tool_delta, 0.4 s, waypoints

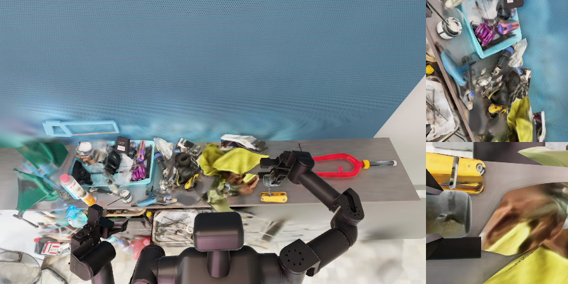R 284 1220 611, -24 97 -1, -3 0 100, 43. L -439 1085 380, 32 59 74, 92 0 -40, 107. Camera 1482, -2 82 57, 100 3 0

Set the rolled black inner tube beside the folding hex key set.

R478499517500500501457
